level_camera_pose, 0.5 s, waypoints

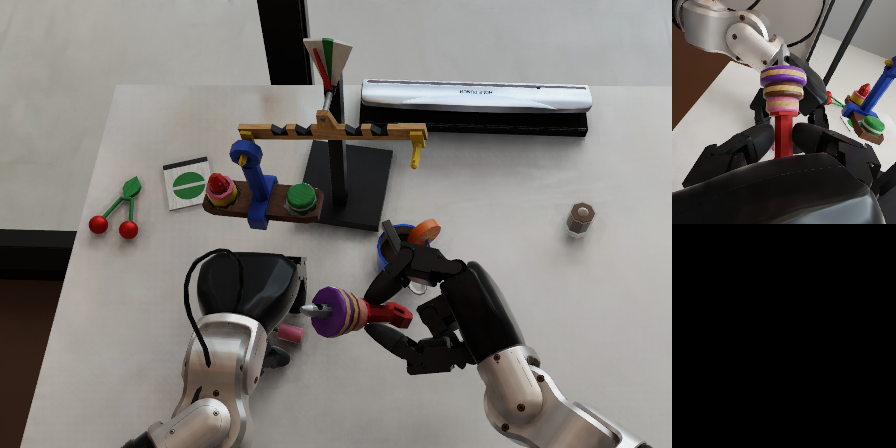R 10 611 263, -96 26 7, -1 -32 95, 14, tips -12 67 124, -12 90 121, -48 37 56. L -73 696 284, 32 94 -8, 26 0 97, 38, tips 24 62 122, 27 110 128, 51 42 48. Camera 708, -3 87 50, 100 4 0
R502653316404526507499468595014t500500500i500500500m500500500 L482674321532594492526500597038t500500500i500500500m500500500

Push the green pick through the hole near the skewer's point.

R503653316404526507499468595000 L483675320532594491527500596028t499502500i499496499
